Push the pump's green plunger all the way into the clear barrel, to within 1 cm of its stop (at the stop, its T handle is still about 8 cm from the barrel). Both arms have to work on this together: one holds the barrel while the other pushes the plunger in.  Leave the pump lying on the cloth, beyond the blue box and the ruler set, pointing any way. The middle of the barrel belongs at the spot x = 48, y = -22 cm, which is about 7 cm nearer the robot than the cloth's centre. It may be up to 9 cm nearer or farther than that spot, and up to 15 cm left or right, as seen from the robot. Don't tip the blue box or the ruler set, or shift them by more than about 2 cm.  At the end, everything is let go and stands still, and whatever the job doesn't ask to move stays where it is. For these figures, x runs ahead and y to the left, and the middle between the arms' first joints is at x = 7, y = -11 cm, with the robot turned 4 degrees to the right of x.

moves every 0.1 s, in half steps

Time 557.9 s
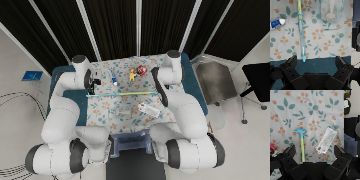C564 R549740377500600500502500400085e553656259 L424742371499600499501499400085e427656255

R493522511500500500463 L499522510500500500469
R486544521500500500463 L496542520500498500469
R479566530500498500466 L495562530500498500473
R479566532500498500475 L493564531500498500482
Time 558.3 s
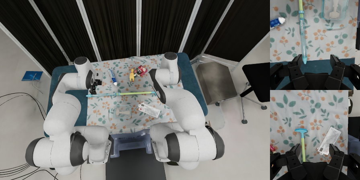C564 R546749380500600500503500400059e552653265 L424751375499600499502499400058e427653261

R479562532500500500484 L495560530502498500491
R486538521500500500493 L496536518
R486540521 L496538520
R483546524 L494544523
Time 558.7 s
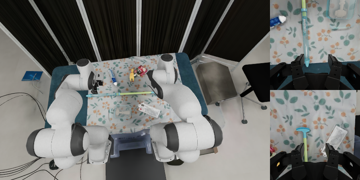C564 R543758385500600500503500400048e552650274 L423760379499600500503500400053e427651269

R479568532 L493566531
R484548522 L494546521
R488538521500498500500 L496536520500498500500
R486540523 L494540521
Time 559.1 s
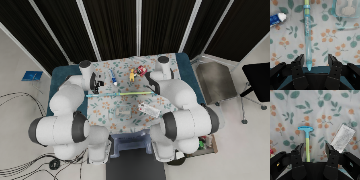C564 R540768390500600500504500400048e551649286 L423770384499600499504499400053e426649280

R479568530 L493564527
R486548523 L496548522
R488538521 L496536520502500500500
R486540521 L494538518
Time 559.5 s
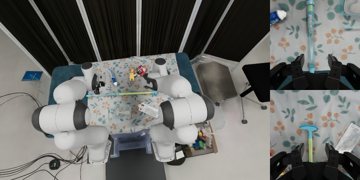C564 R537778394500600500504500400048e549648298 L422779388500600500504500400053e426648292

R484560522500498500500 L494556519500498500500
R486552521 L494550518
R494530516 L496530516
R495524510 L497522510
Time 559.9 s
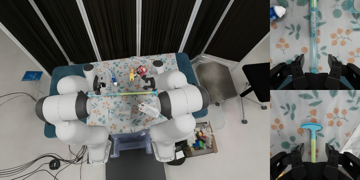C564 R535788397500600500505500400048e548650309 L421788391500600499505499400053e425649302

R495528506 L497526506
R495524508 L497524506
R497516506 L497516506
R497514506 L497512506502498500500
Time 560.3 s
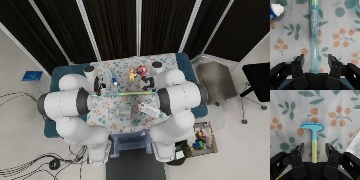C564 R535792398500600500505500400048e548651313 L421792391500600500505500400053e425650307

R498516504 L497514506
R497516506 L498516504
R497514506 L498516502
R498510504 L498508504
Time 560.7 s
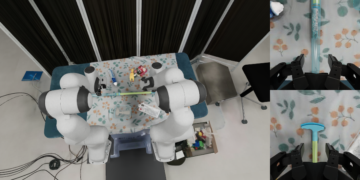C564 R534795399500600500505500400048e547652316 L421795392500600500506500400053e425651309

R498504504 L498502504
L500500502
hold
hold
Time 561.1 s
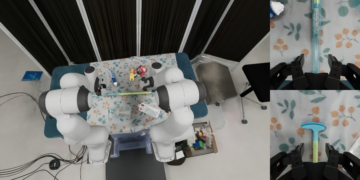C564 R534795399500600500505500400048e547652317 L421795392500600500506500400053e425651310

hold
R500526498 L500524500
R500546498 L500546500
R500542500 L500542502
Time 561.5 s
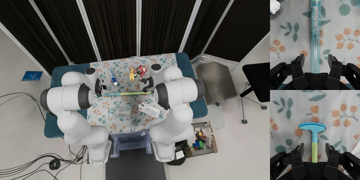C564 R534801398500600499505499400048e547653321 L421800392500600500506500400053e425652314

R502530502 L500532504
R502520502 L500518504
R502528500 L500526502
R502530502 L500528502
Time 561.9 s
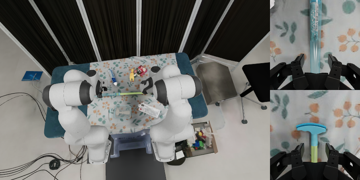C564 R534806398500600499505499400048e546656326 L421806392500600500506500400053e424654320

R502518504 L500520504
R502512502 L500514504
R502514500 L500514502
R502516502 L500514502
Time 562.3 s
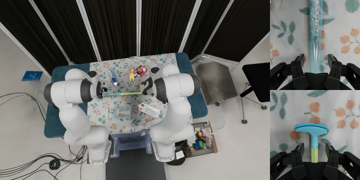C564 R534809398500600499505499400048e546657329 L421809392500600500506500400053e424656323

R502516502 L500514502
R502512502 L500512504
R502506502502500500460 L500506504500500500460
R502500502502500500460 L500502504500500500460
